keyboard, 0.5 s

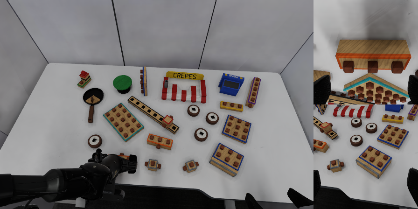R 260 468 64, -15 53 83, 99 10 12, 99. L -127 626 202, 6 86 51, -100 2 7, 88. Camera 695, 0 83 56, 100 0 0

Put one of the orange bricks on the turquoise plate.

L> f1 x1
